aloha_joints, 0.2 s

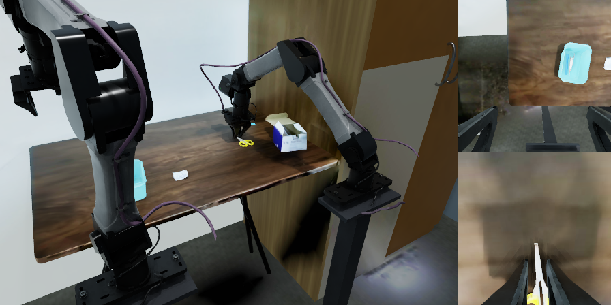R joints 11 139 108 -50 2 13, 494 -217 14, 18 0 -98, -3 -100 0, 17. L joints 12 74 90 -79 5 12, 272 353 308, 44 0 -90, -1 -100 0, 89. Camera -462 357 549, 76 -43 -48, -49 -87 0
[0.210, 1.299, 1.562, -1.385, 0.095, 0.205, 1.00, 0.200, 2.419, 1.892, -0.867, 0.036, 0.224, 0.19]

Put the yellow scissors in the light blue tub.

[0.210, 1.299, 1.562, -1.385, 0.095, 0.205, 1.00, 0.198, 2.435, 1.888, -0.872, 0.037, 0.222, 0.10]
